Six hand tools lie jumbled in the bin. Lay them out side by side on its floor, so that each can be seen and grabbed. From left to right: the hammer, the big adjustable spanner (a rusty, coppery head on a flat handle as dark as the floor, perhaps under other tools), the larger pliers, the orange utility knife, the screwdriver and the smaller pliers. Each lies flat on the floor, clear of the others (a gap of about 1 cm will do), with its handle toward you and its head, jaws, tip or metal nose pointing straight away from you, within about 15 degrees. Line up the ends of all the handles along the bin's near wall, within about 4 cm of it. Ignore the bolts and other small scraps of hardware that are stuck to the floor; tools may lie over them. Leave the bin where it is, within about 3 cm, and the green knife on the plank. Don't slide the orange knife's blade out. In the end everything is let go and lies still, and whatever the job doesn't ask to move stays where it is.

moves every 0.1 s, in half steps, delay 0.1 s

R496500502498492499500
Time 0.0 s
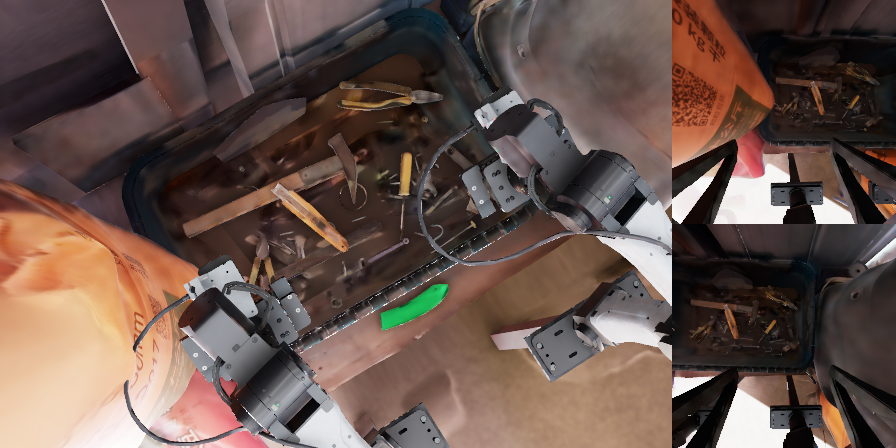C581 R556787317478589539584496555098 L473787264476588541586499552098

R493500502497484497500
R481506508489452491494
R470510515484422485494
R461540517482396481491
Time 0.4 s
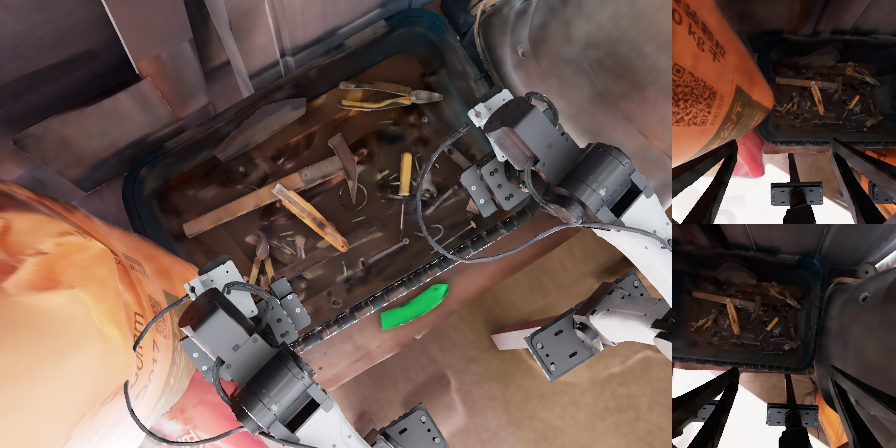C581 R554789319476592532575496566093 L473787264476588541586499552098

R455570508482376475494
R456600500483366471491
R455614502485362470494
R458624504492362468491
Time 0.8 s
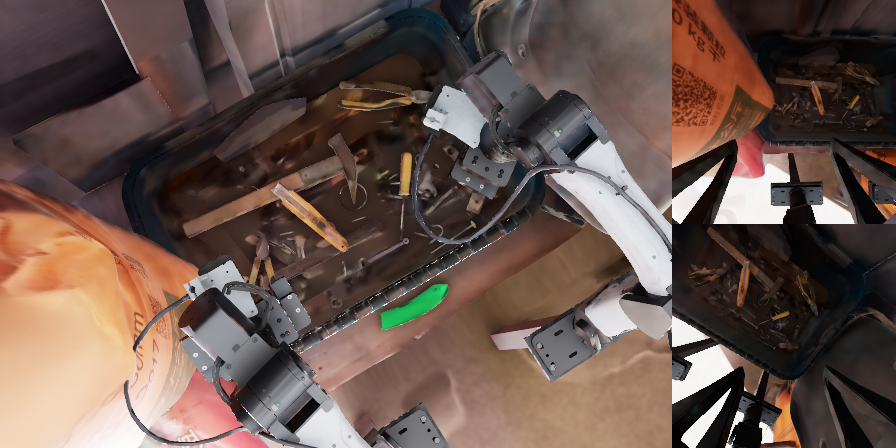C581 R546803322479597508526497597082 L473787264476588541586499552098

R457626509498362470494
R456624513505360471491
R456622519513360472493
R460624524520362472491
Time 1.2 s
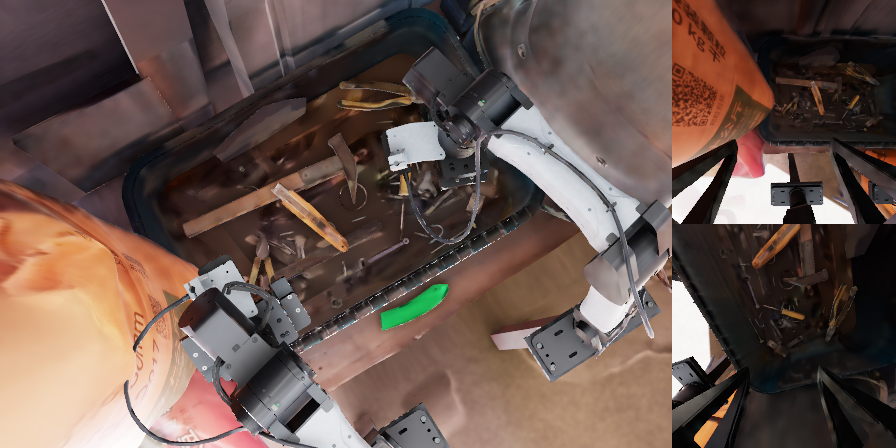C581 R539824323494600497461500592070 L473787264476588541586499552098

R463626529524362473494
R465626534527370476492
R464626535529376480495
R472622531524408486500
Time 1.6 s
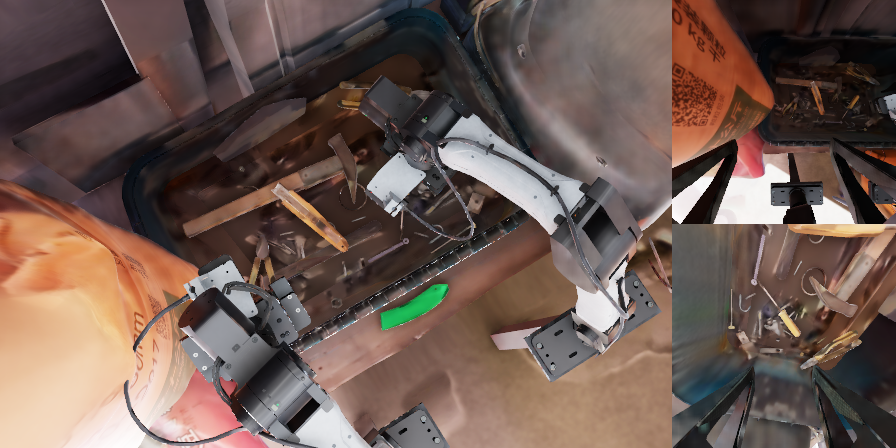C581 R533844325504600507414500551060 L473787264476588541586499552098

R480616528519436492500
R485586524513462497500
R489558520508478499500
R490528512506488499500
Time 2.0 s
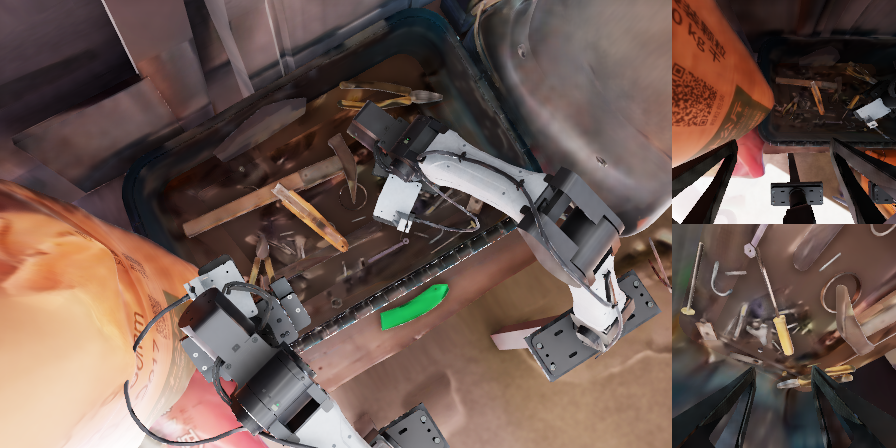C581 R531860327503599514404499528060 L473787264476588541586499552098

R498514506503492497500
R507512498499494494500
R512512494498496493500
R513512493498496490500
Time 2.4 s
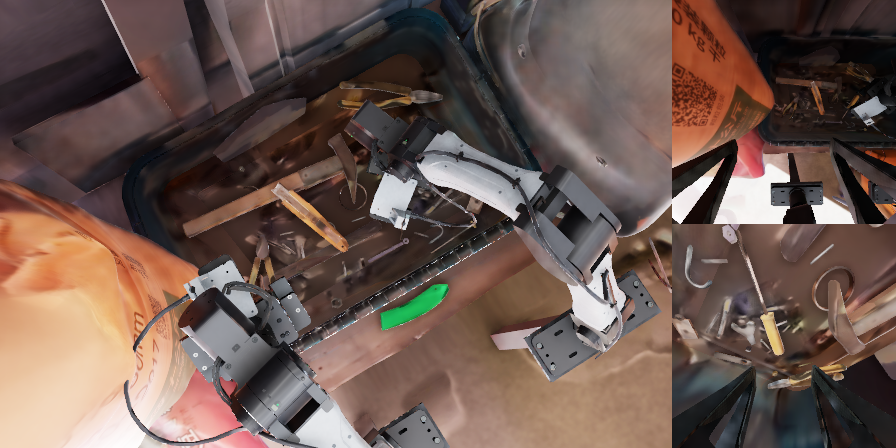C581 R529860329500599517404496526060 L473787264476588541586499552098

R515512491498496490500
R513510493496496492500
R512508492496498492500
R509506492497498495500
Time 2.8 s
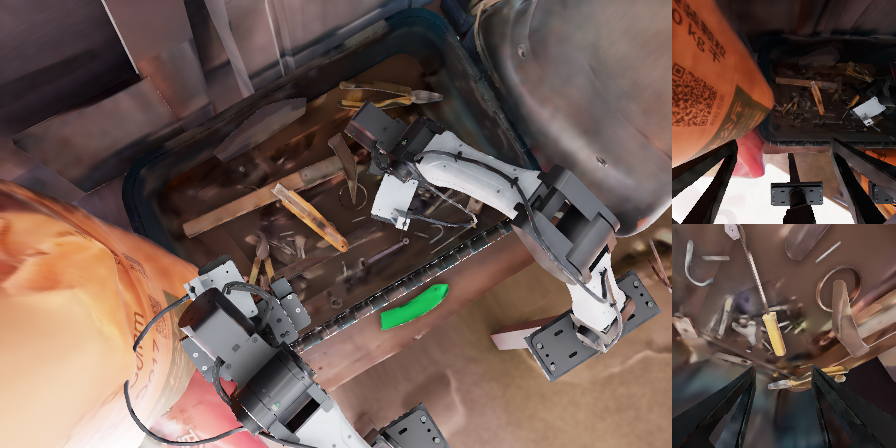C581 R530861329502599516403498525060 L473787264476588541586499552098

R507502495
hold
hold
hold
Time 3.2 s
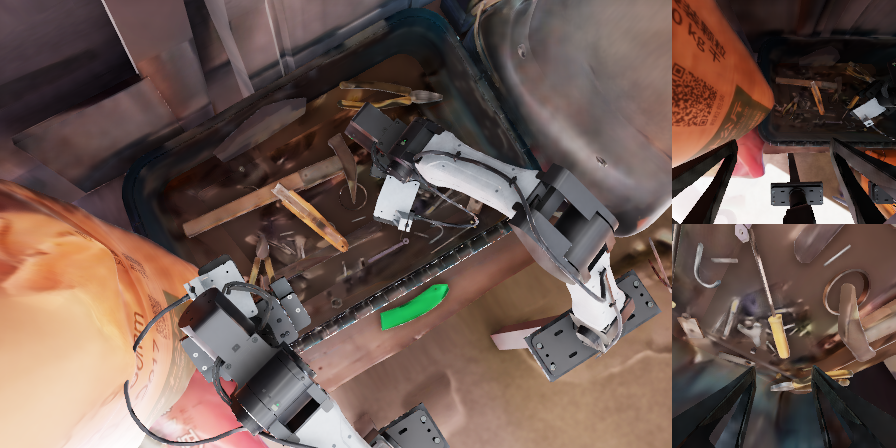C581 R531862328504599515403500524060 L473787264476588541586499552098

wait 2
R500508500
R503518497
R504548495
R501574498
R495576503
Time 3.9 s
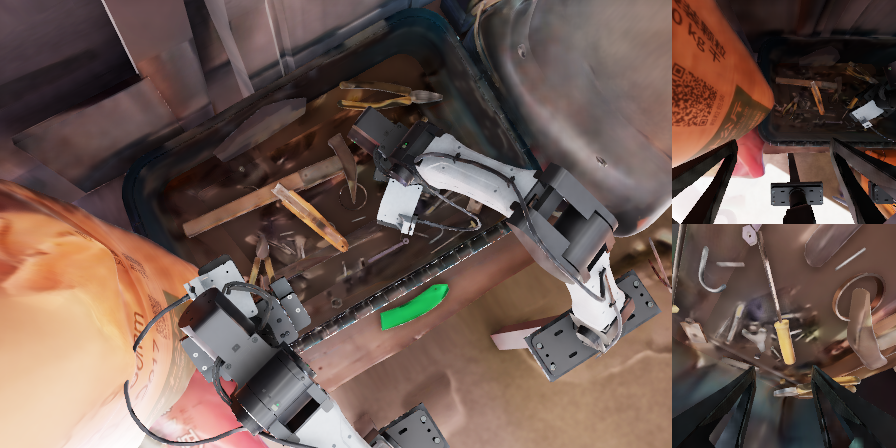C581 R533867326506599514403503524060 L473787264476588541586499552098

R488564508505500507500
R481534513508500509500
R479516514507498511500
R481506513507500508500
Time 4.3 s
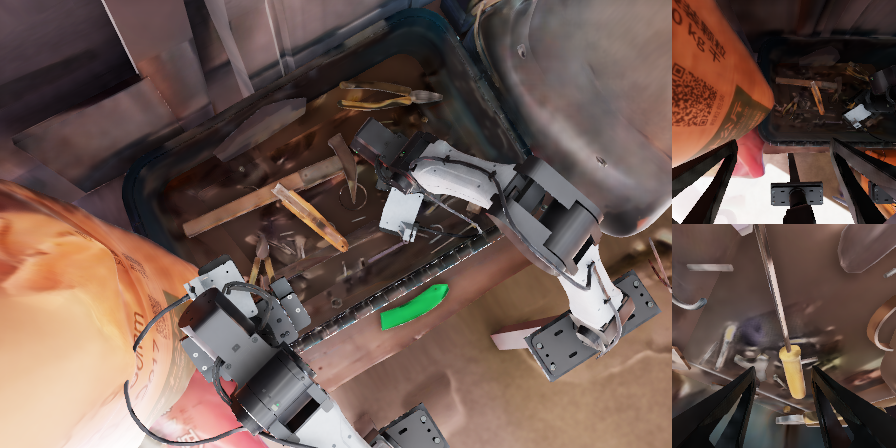C581 R534876326506599514403502524060 L473787264476588541586499552098

R487504510503500505500
R492504507
R492502507
R492502507
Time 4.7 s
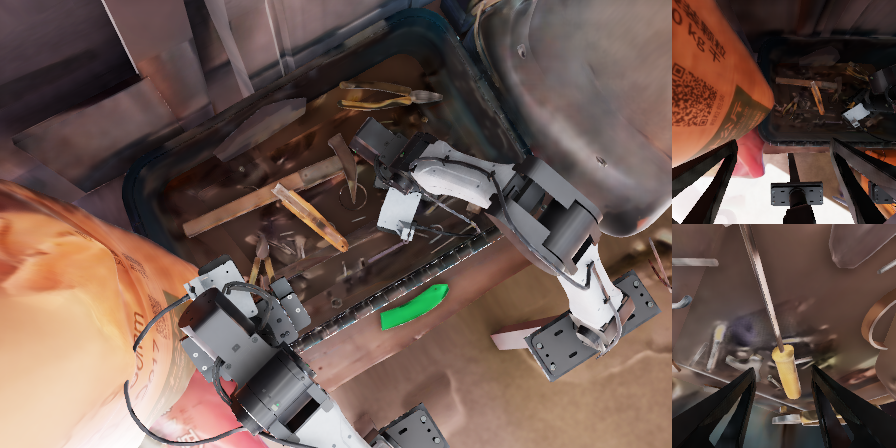C581 R533876326505599515403501524060 L473787264476588541586499552098

R492502507
R492500507
R493498505
R495498503
R495498503
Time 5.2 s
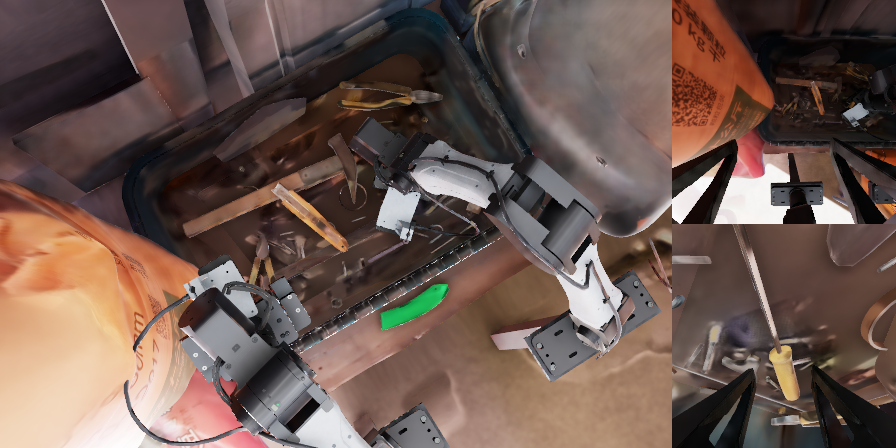C581 R533876327504599515403501524060 L473787264476588541586499552098

R496498502
R497498503
R497498503
R497498503
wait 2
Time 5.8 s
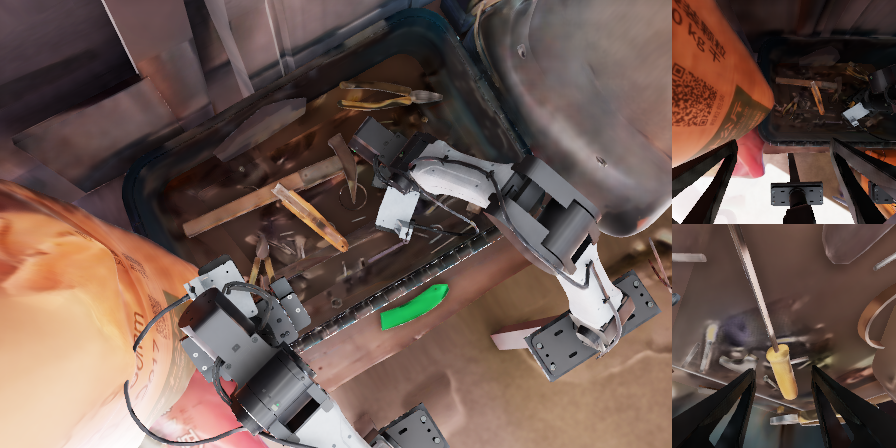C581 R532876327504599516403500524060 L473787264476588541586499552098

hold
hold
R501500498500500500460
R501500498500500500460
R501500498500500500460
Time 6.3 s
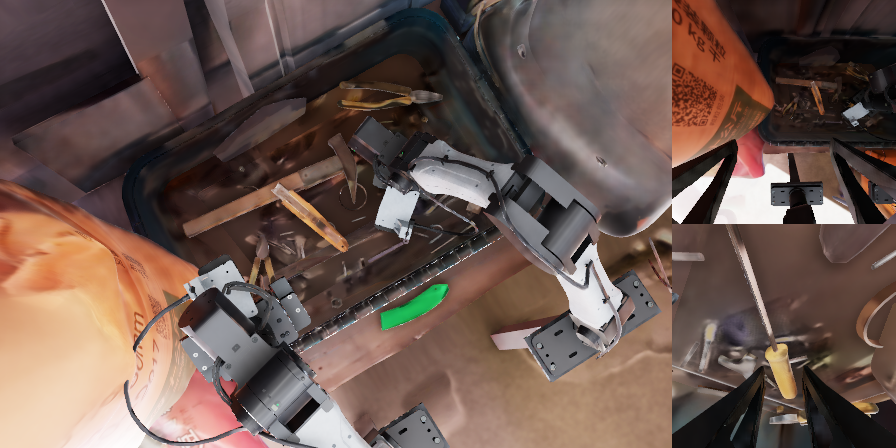C581 R532876327504599516403500524021 L473787264476588541586499552098

R501500498500500500479
R501500498500500500483
R501500498500500500483
R501500498500500500483
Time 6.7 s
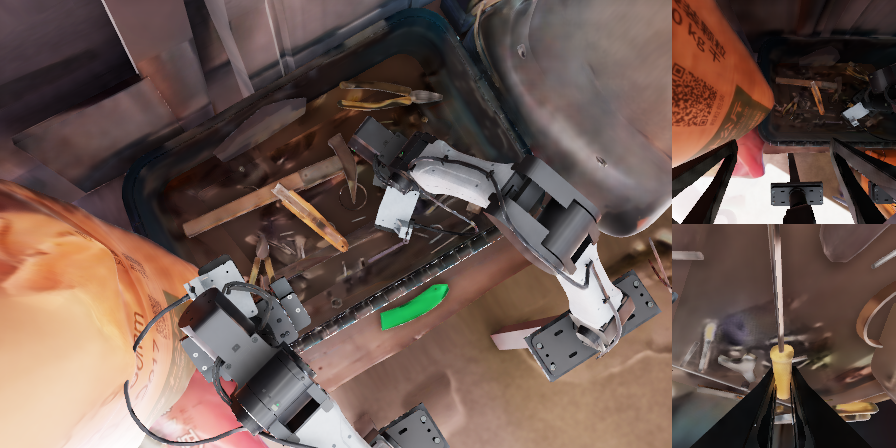C581 R532876327504599516403500524018 L473787264476588541586499552098

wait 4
R501488498
R501478498
R501440498
R501400498
R501384496503518503490
R501386493505536504490
R519424474503572503490
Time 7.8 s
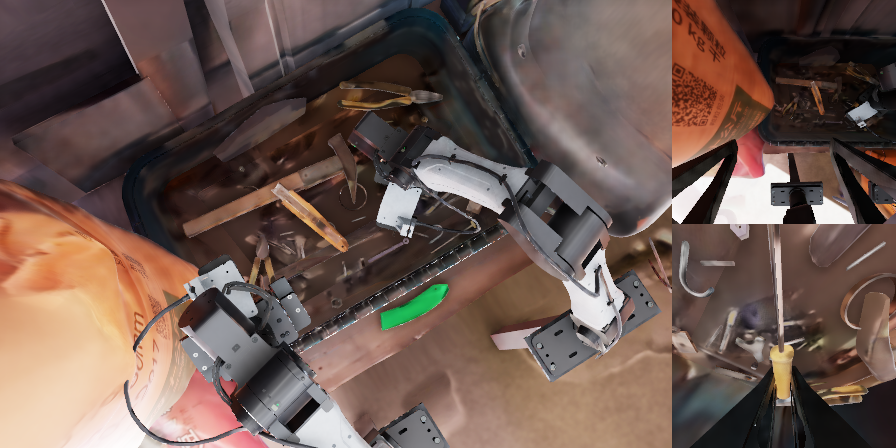C581 R532864327504599516404499529018 L473787264476588541586499552098

R532460457498600499490
R540476450498622499490
R540478450500634500490
R539478455503640500490
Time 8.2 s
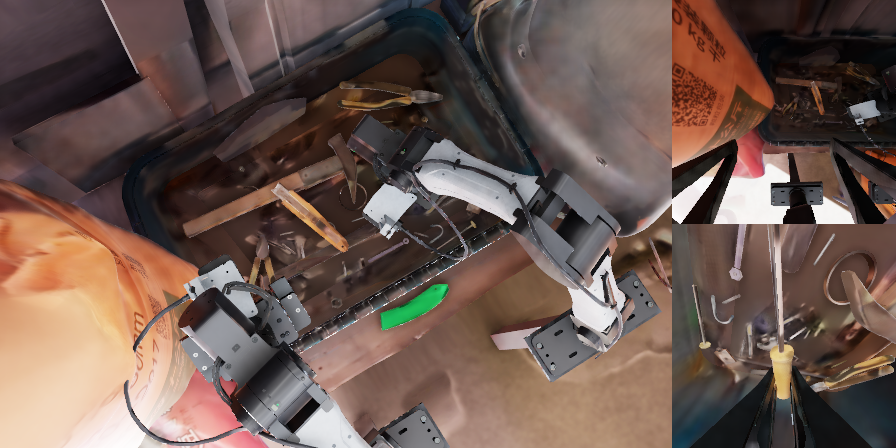C581 R536862322512599510429501571018 L473787264476588541586499552098

R536478455503642500490
R532478457502642501490
R530478457502644501490
R524478460500644503490
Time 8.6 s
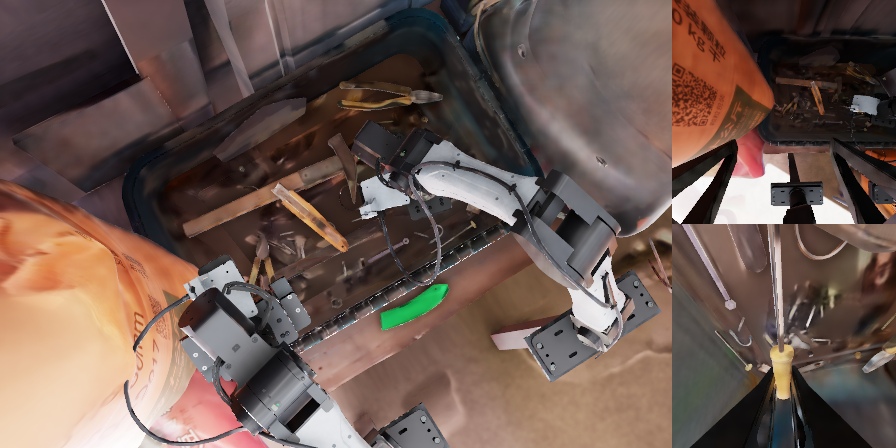C581 R540862317518598502487500599018 L473787264476588541586499552098

R520478465500646503490
R520480472500646503490
R517480475500646503490
R512496479500630503490
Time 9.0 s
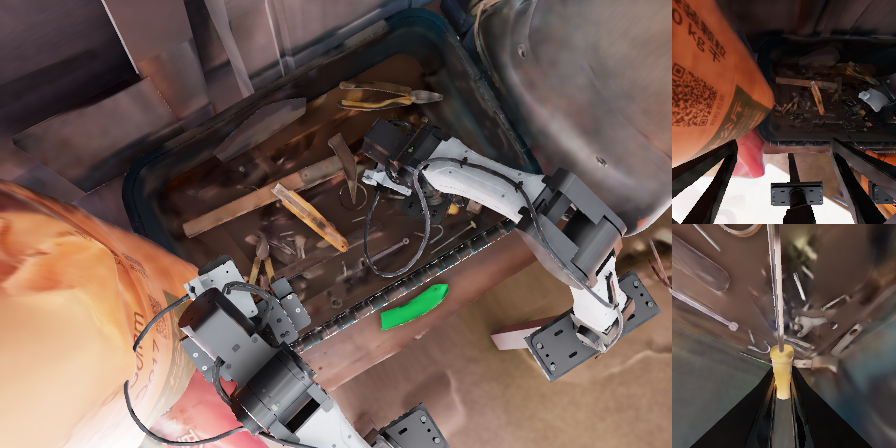C581 R544862313516598491552499586018 L473787264476588541586499552098

R507510482502614504490
R499538489502578504490
R491556498503550505490
R485552506505528507490
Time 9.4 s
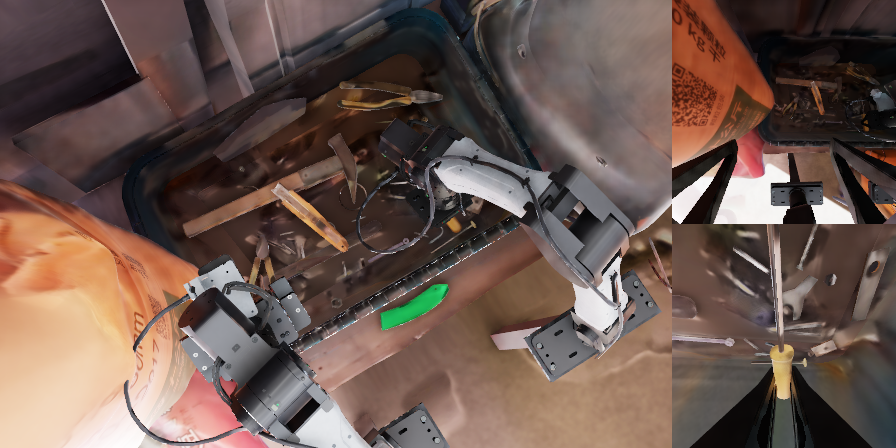C581 R547867310512598485583498556018 L473787264476588541586499552098

R487552507503518505490
R489536507502512504490
R491522505502508504490
R493512505502506504490
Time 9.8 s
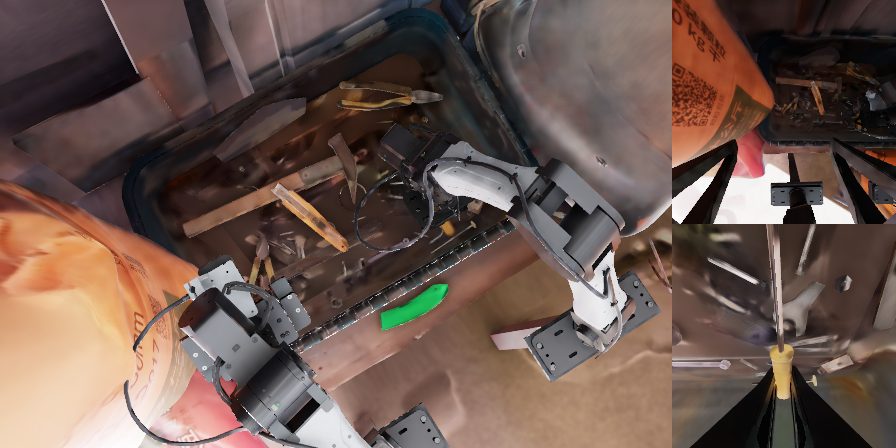C581 R546873311510598486585499552018 L473787264476588541586499552098

R497506503500506503490
R500506500
hold
R501504498
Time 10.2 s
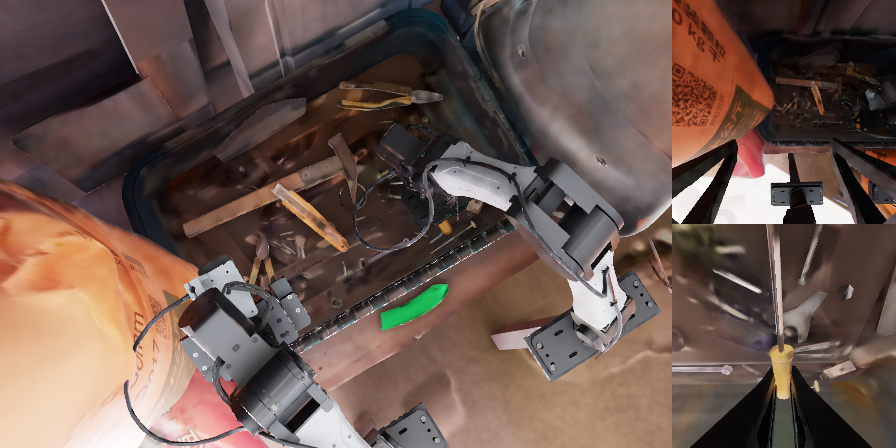C581 R545873311509599486586500552017 L473787264476588541586499552098

R503504497
R504502498
hold
hold
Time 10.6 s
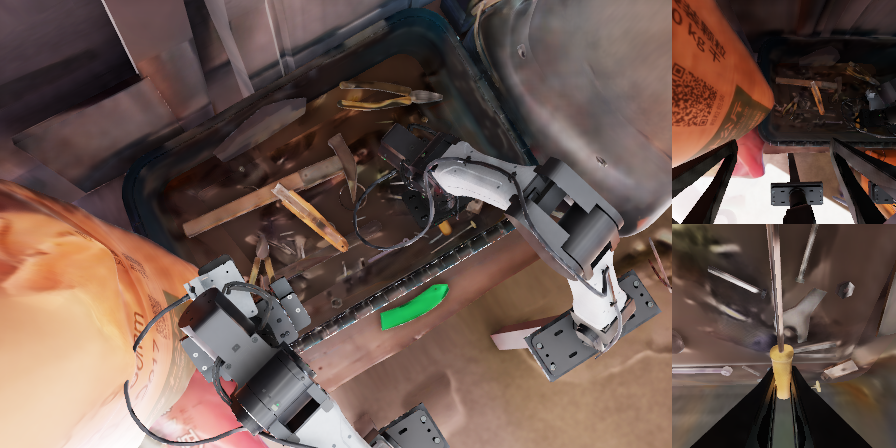C581 R546874311509599485587500550017 L473787264476588541586499552098

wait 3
R500506500
R500512500
R500512500500500500518
R500506500500500500518
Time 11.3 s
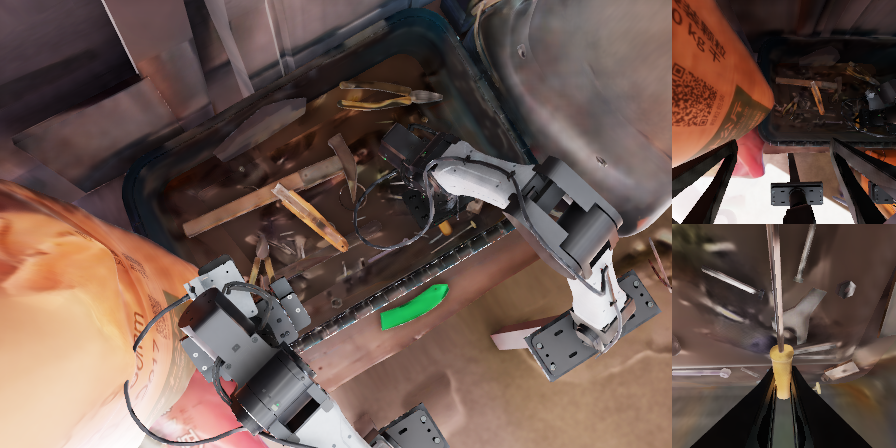C581 R546875311509598485587500550019 L473787264476588541586499552098

R497502500502500501516
R496500502
hold
hold
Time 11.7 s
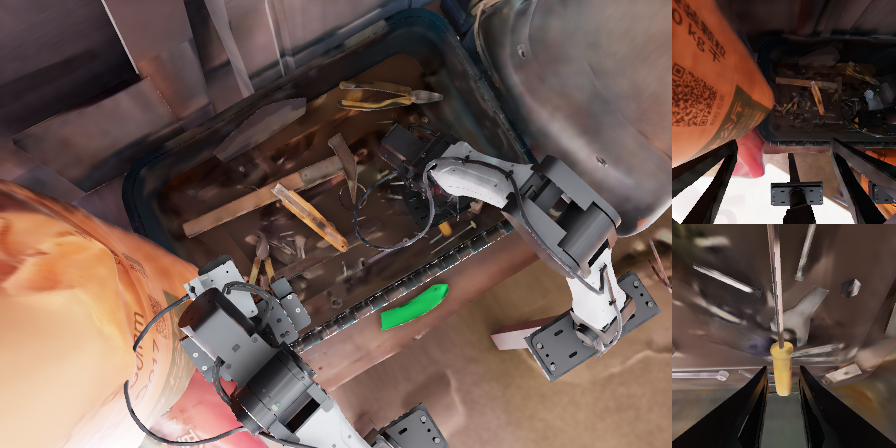C581 R546875311509598485587500549034 L473787264476588541586499552098

R499490502 L504500508498498499500
R499480502 L507500516497496497500
R499438502 L518524545488490493493
R499398502 L527546571482484488493
R499354504509498505500 L535590590477478484490
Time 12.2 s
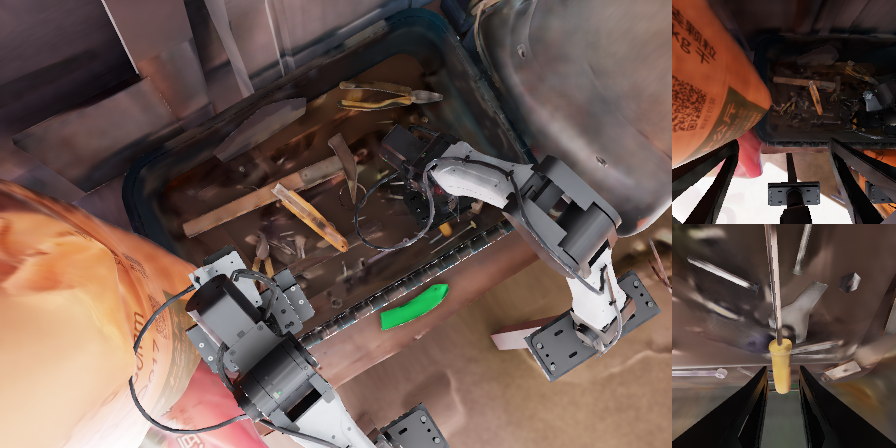C581 R547872310511598483587499549034 L477791270480591537586498551092

R498328509515498510500 L531620595476470485493
R514324501524498515500 L530642596476466485490
R528330497531498515500 L526652601477464487493
R538336497539498516500 L525654605480462486490
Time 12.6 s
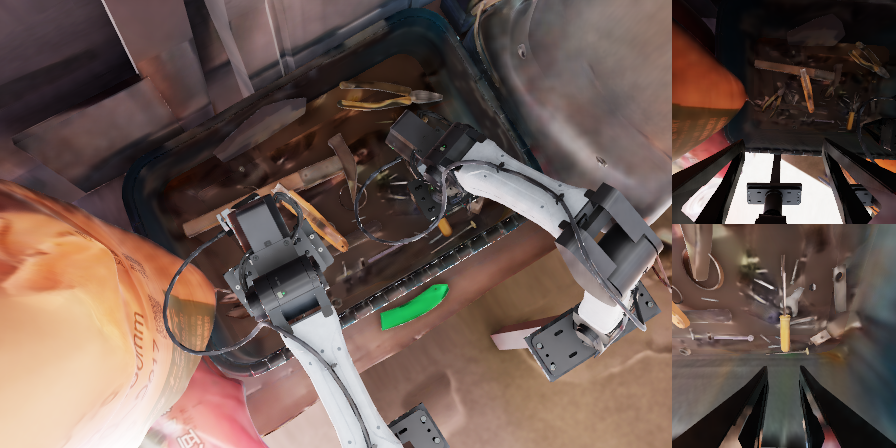C581 R546847312500600494587503549034 L485812286487597519581499559079

R538340500543498517500 L528652608482464488493
R537344502543498517500 L531652602483466486491
R533342504545496518500 L533652599484468487494
R531338507548498521500 L521640576492474491500
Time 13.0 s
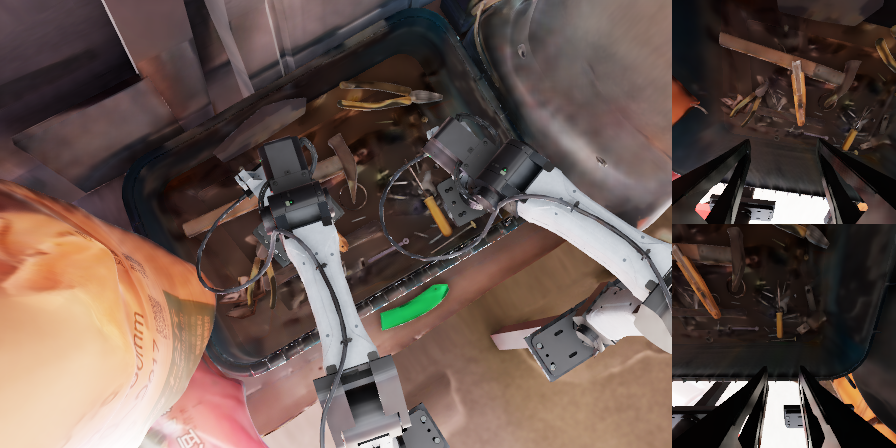C581 R551824311490599514587502550034 L490839301494600504572502569068

R531334507549496522500 L514632555498480493500
R533334506551496523500 L506594531503486497500
R533334506551498523500 L504570514501492498500
R535336505551496523500 L505540507
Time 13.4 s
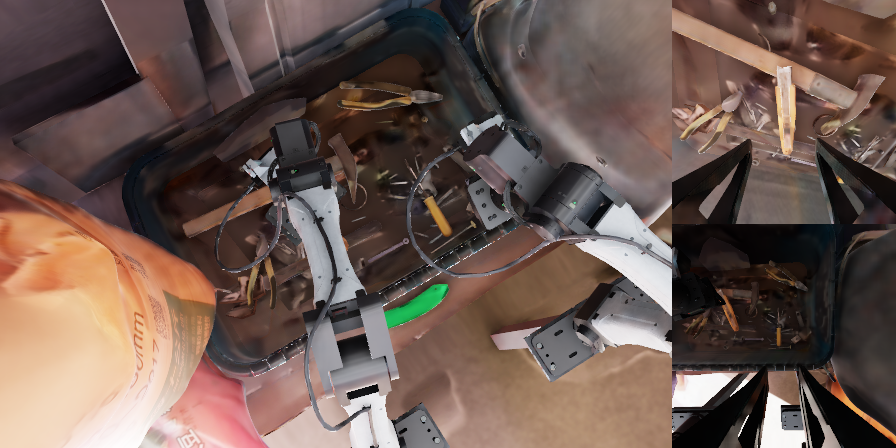C581 R555799312477591535586503551034 L492856308495600503567501574068

R535334505551496523500 L505522504
R533340506548496521500 L507516498
R530344504545498518500 L508516493495498496500
R523382503532498511500 L509516489493498497500
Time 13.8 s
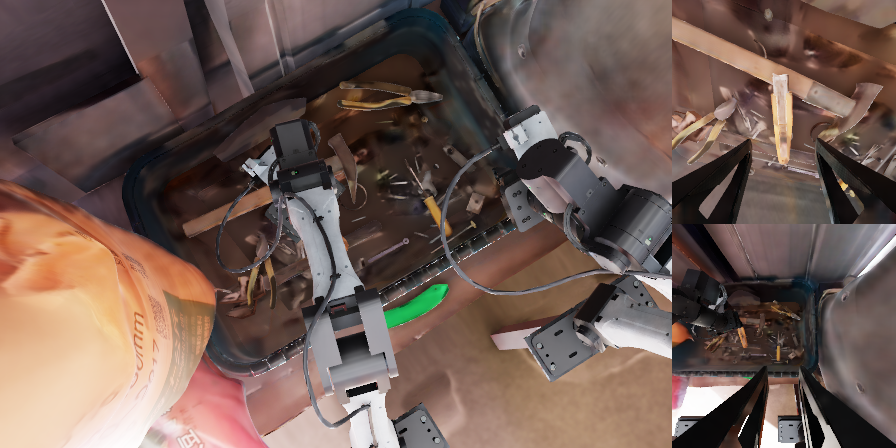C581 R559776312465577553585503552034 L491857310494600507567499575068

R517418501522498505500 L510516488493498497500
R512460504514498499500 L507516488493498497500
R507480503510498498500 L506512489494500498500
R507482503510500500500 L505506491
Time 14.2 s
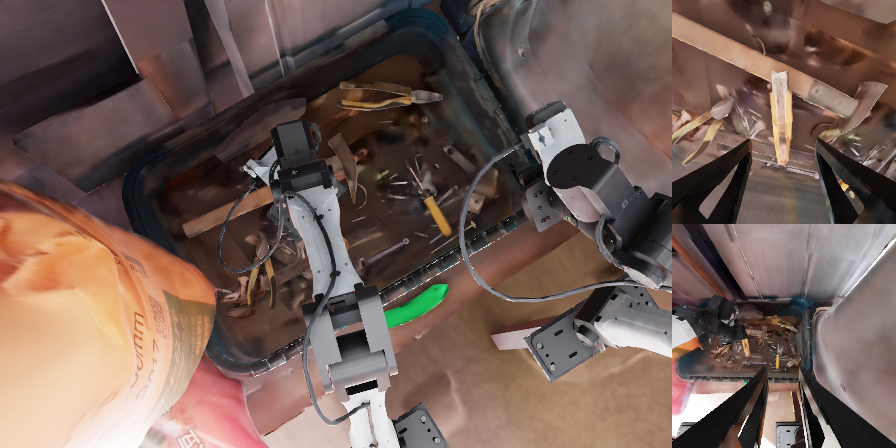C581 R560768312464574557585501553034 L492859309495600505566499575068

R507478503512500502500 L503502493
R505478504512500502500 L501498496
R505476504510500503500 L500498497
R503478503510500503500
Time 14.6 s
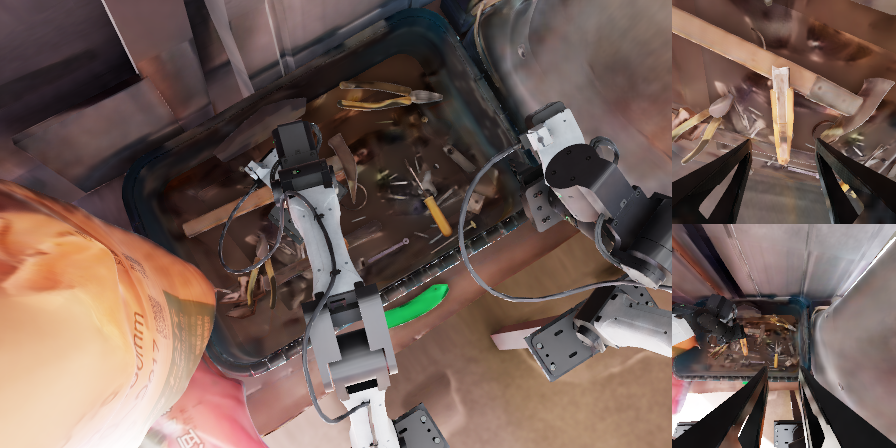C581 R560768312465574557585500553034 L492859308496600504566500575068

R503478503509500505500
R502484501506500505500
R499486502505500504500
R496490502
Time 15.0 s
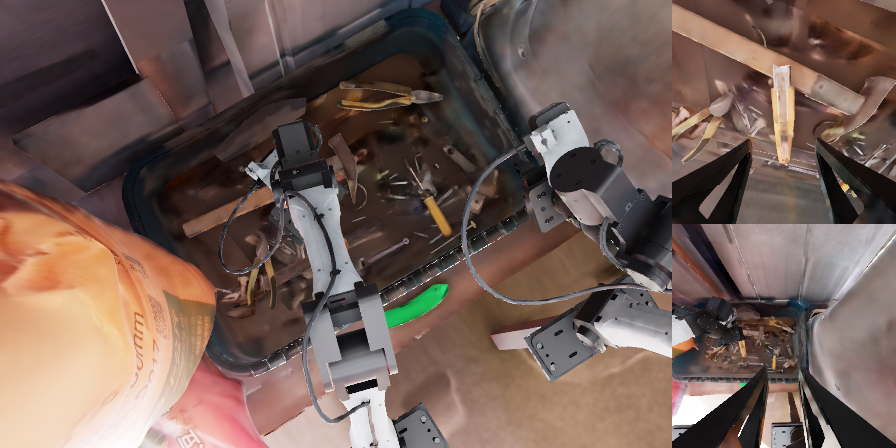C581 R561766312464572560585499553034 L492859308496600503566500575068

R496496502
R496500502
R499504502
R499504502
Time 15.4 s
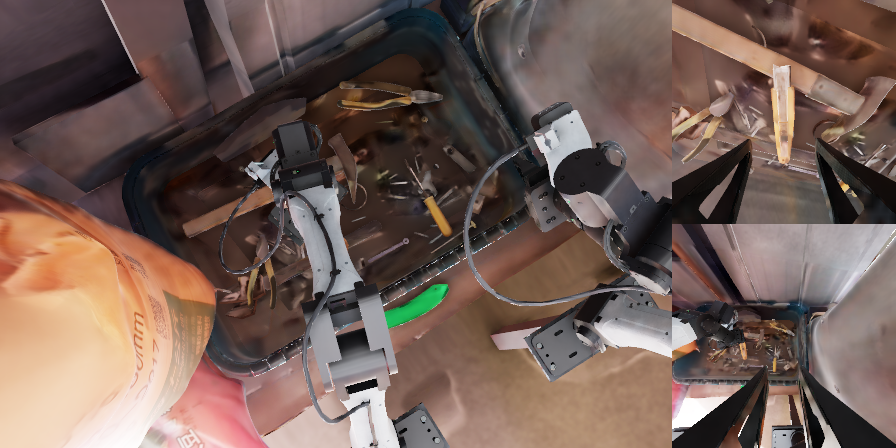C581 R561765312463571561585499553034 L492859308496600503566500575068

R499504502
R500504500
R498504499
R498504499
R500504500
R500504500
R500504500
R498504499 L499508502
R498504499 L499516502
R500504500 L499546502
R500504500 L500574500
R500504500 L501584498
R498504499 L499576502
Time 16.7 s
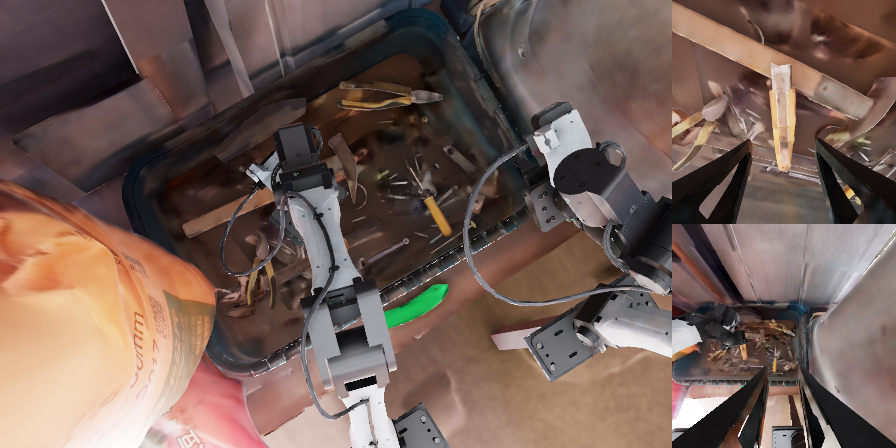C581 R561765312463571561585499553034 L493867307496600502566501575067

L497546510
L497526513
L498516509
L497514503
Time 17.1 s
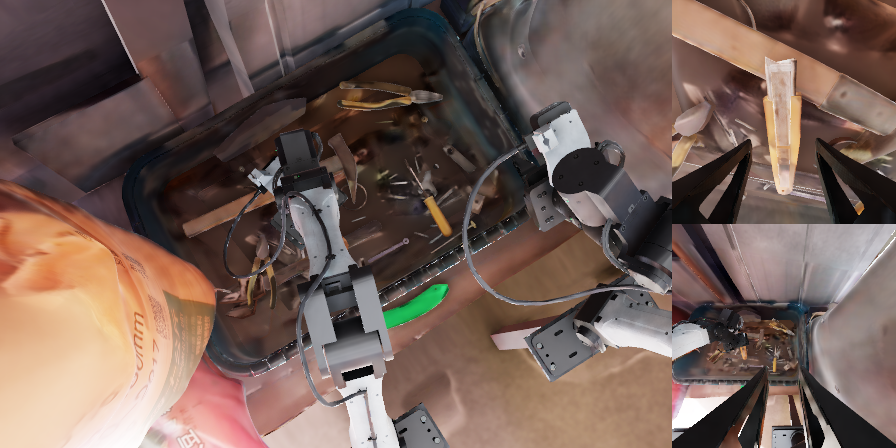C581 R561765312464571560585499553034 L492871308496600504566500575067

L500514500
L500514497
L501514496
L501514496
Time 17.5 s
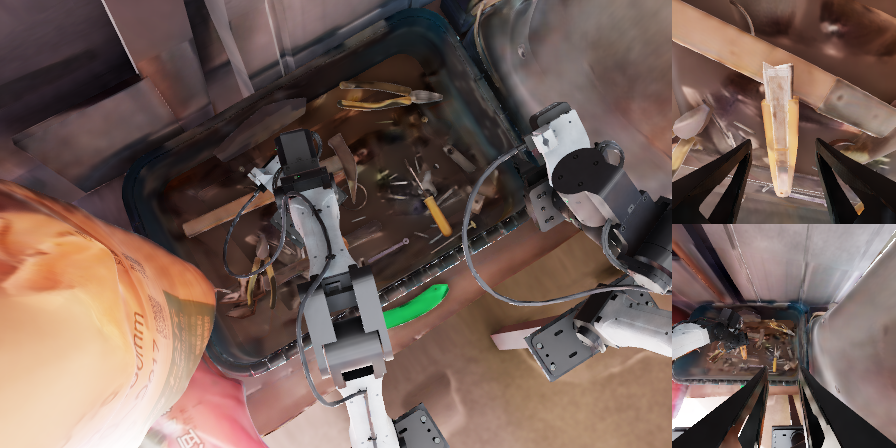C581 R561765312464571560585499553034 L492871309496600504566500575067

L501512496
L501508498
hold
hold
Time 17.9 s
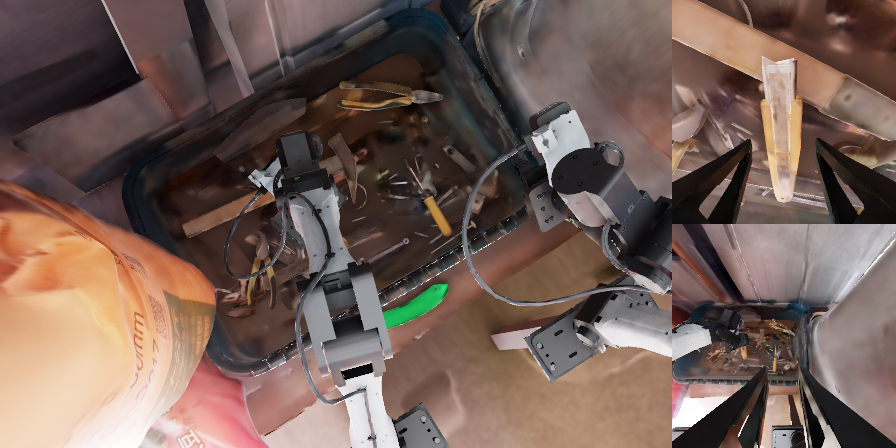C581 R561765312463571560585499553034 L492873308496600504566500575067

hold
hold
hold
L500500500500500500460
L500500500500500500460
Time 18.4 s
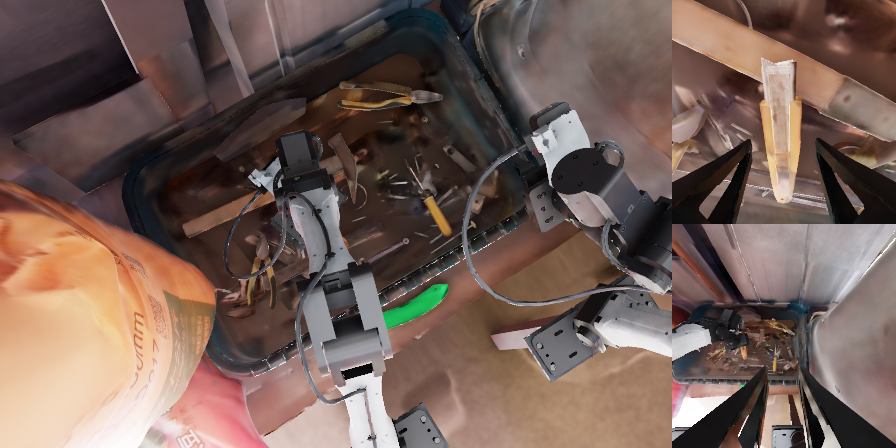C581 R561765312464571560585499553034 L492873308496600504566500575048

L500500500500500500460
L498500499498500499471
L500500500500500500472
L500500500498500499472
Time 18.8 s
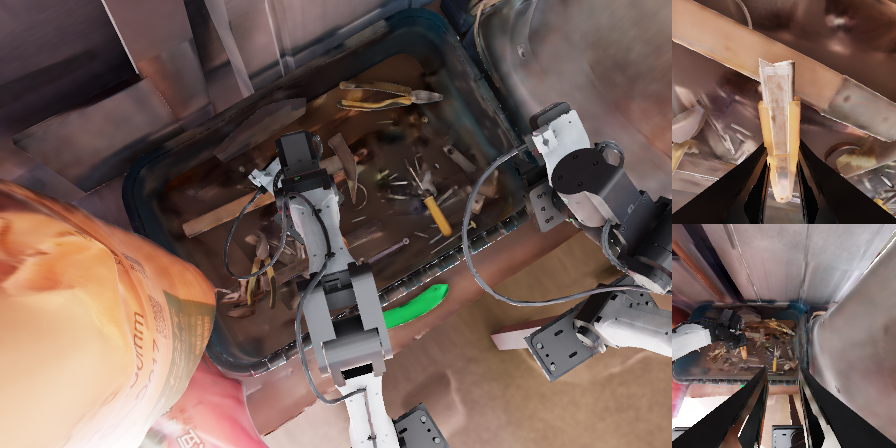C581 R561765312464571560585499553034 L492873308496600504566500575028

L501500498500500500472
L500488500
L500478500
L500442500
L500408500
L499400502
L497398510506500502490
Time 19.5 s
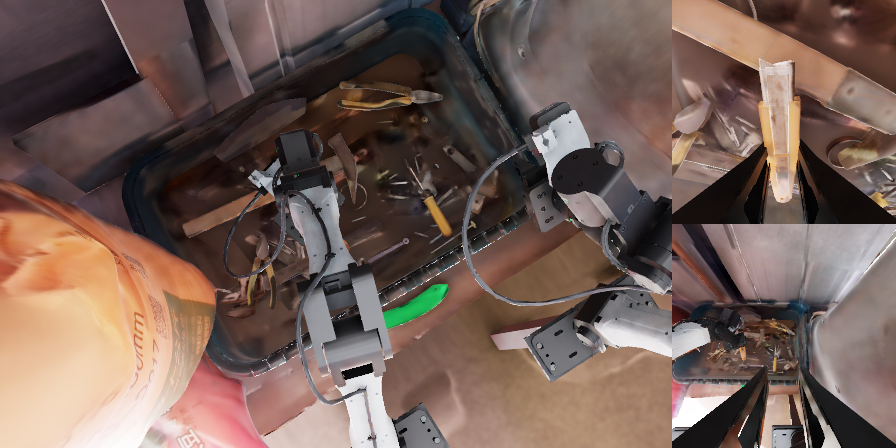C581 R561765312464571560585499553034 L493869307497600500566502575028

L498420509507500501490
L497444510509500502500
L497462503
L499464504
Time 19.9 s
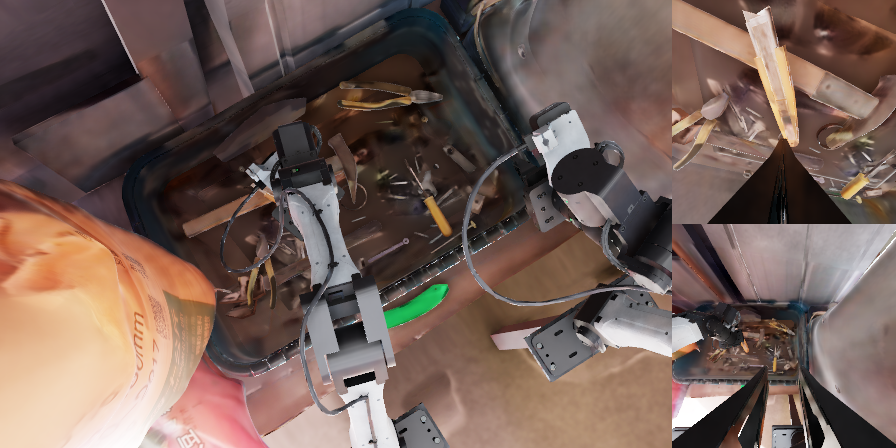C581 R561765312464571560585499553034 L493863307497600500566502575000

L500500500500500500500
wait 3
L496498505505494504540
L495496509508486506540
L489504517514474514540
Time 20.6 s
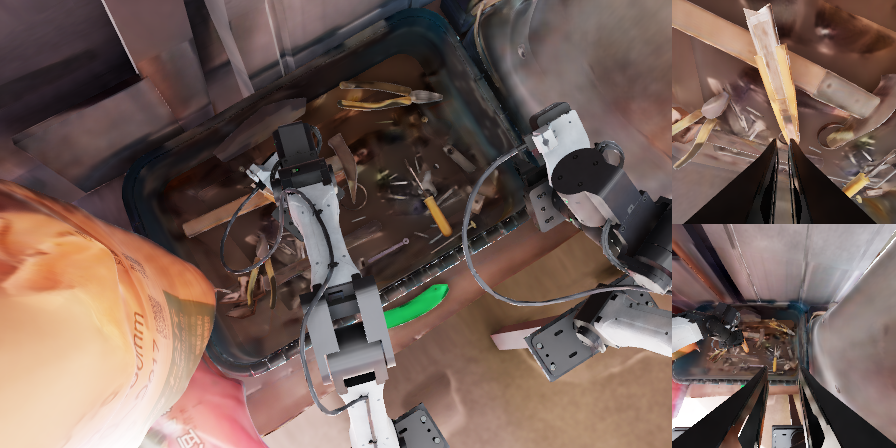C581 R561765312464571560585499553034 L493864307497600500565502576039

L483508525521462522526
L484526526519468521518
L486538527519476518506
L486536527516484513500
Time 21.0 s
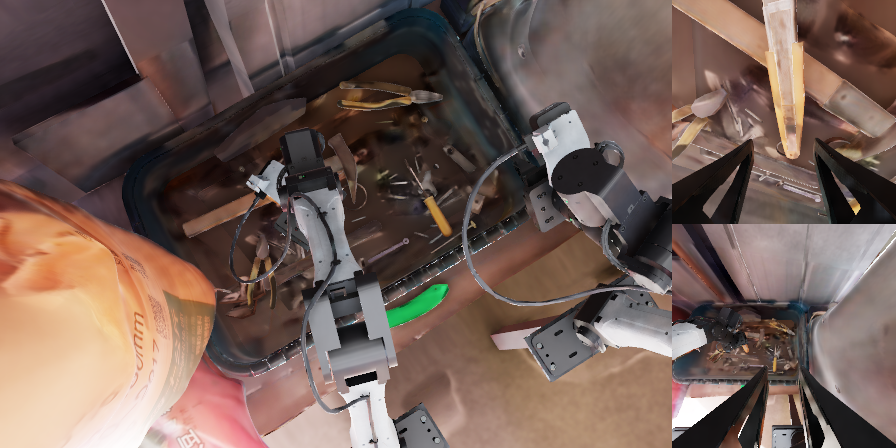C581 R561765312464571560585499553034 L492869308490599504554502584064

L486540520511490509500
L490534515507494508500
L493532505502496507500
L495522503501496506500
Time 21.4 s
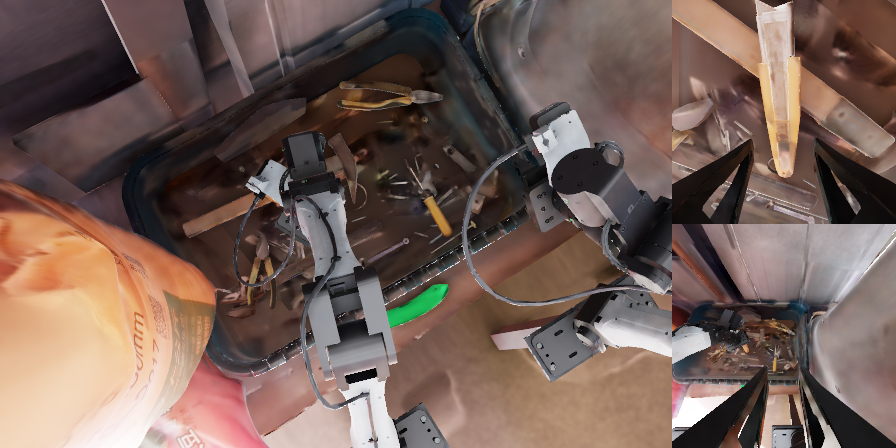C581 R561765312464571560585499553034 L491873310488599508551499586064

L496516502
L496514502
L497514500
L497514497
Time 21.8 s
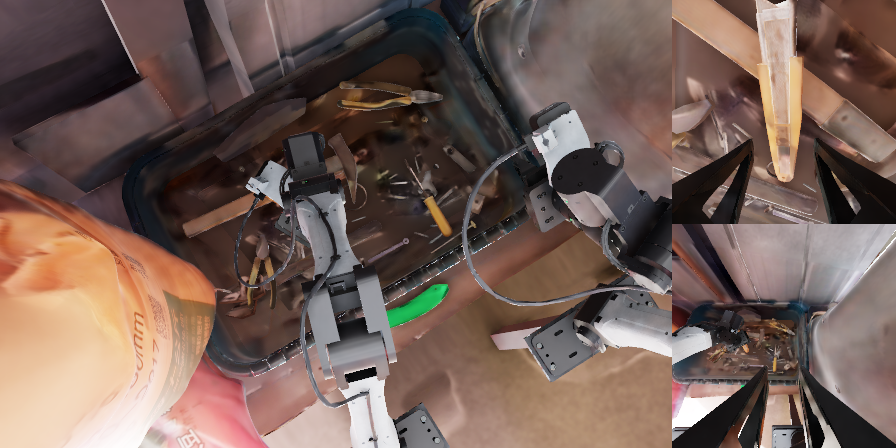C581 R561765312464571560585499553034 L491873310487599508551499586064

L497514497
L498512499
L500508497
hold
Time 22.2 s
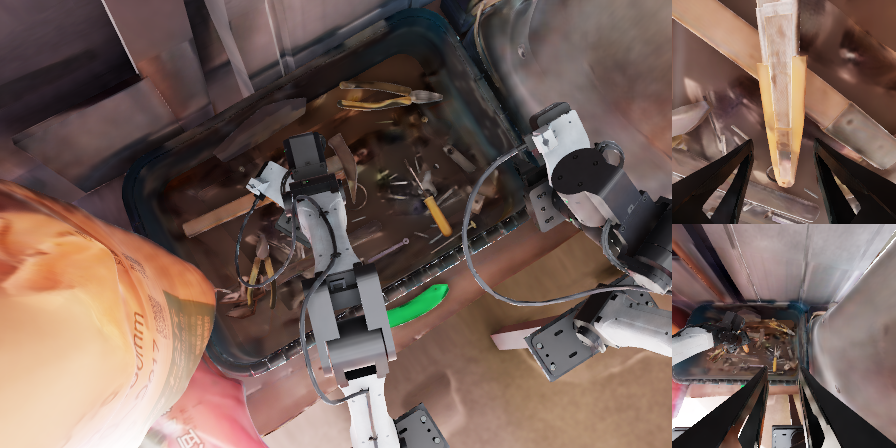C581 R561765312464571560585499553034 L491875310486599508550501586064

hold
hold
hold
L500498500500500500460
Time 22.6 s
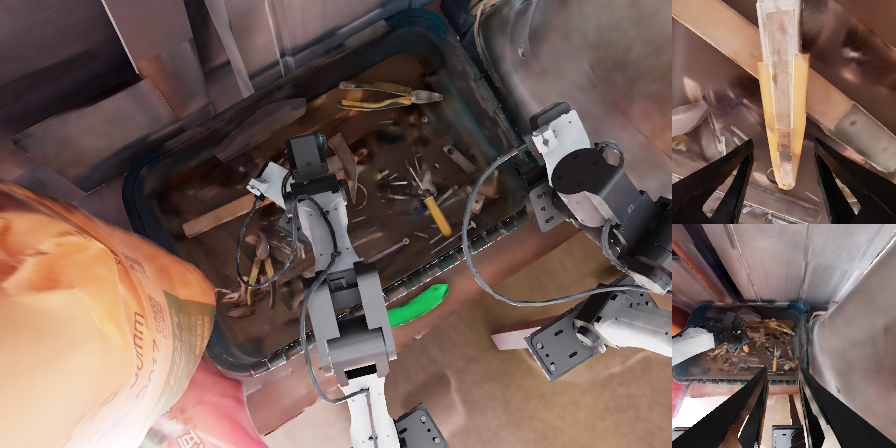C581 R561765312464571560585499553034 L491875310485599507550501587064

L500498500500500500460
L500498500500500500460
L498498499500500500473
L498498499500500500474
